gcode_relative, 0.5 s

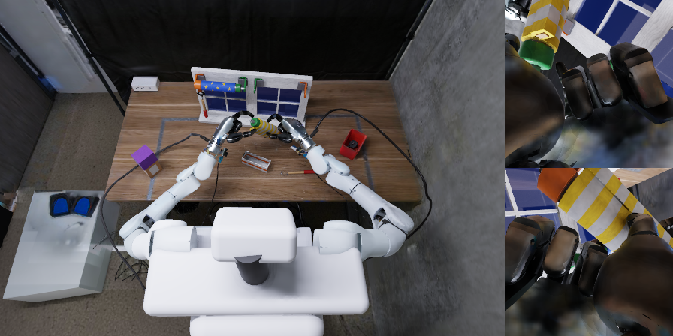R 572 -48 231, 26 82 -50, -93 7 -37, 41, tips -25 -136 245, -24 -190 246, -5 -142 145, 20 -138 143, 37 -147 131. L 548 20 294, 22 -97 -14, 96 19 20, 51, tips -47 136 233, -47 198 231, -20 155 132, 0 156 130, 15 166 116. Camera -180 -10 1308, 46 2 -89, 2 -100 -2

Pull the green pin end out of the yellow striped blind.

T1 G91 G1 X-0.1 Y0.4 Z0.6 A0.0 B0.0 C0.0 S15.3
T2 G91 G1 X0.5 Y-5.1 Z3.1 A-0.4 B0.0 C-0.4 S11.0
T2 M100 (thumb) 2.8 6.9 -1.4
T2 M100 (index) 2.9 -7.3 -1.3
